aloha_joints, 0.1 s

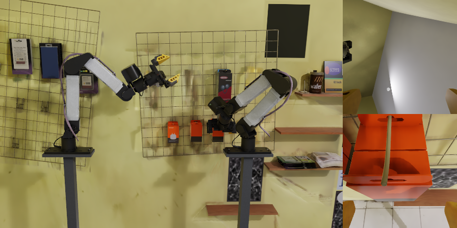R joints 47 51 9 -10 35 35, 209 -312 233, 77 -1 -64, -1 -100 1, 91. L joints -79 93 50 72 5 -113, 70 -57 571, 7 -87 49, 30 49 82, 86. Camera -1370 -4 667, 98 -4 -21, -3 -100 1
[-1.385, 1.623, 0.875, 1.262, 0.086, -1.972, 0.91, 0.827, 0.884, 0.161, -0.181, 0.618, 0.615, 0.96]

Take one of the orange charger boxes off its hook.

[-1.385, 1.623, 0.875, 1.262, 0.086, -1.972, 0.92, 0.759, 0.952, 0.178, -0.091, 0.554, 0.535, 0.97]
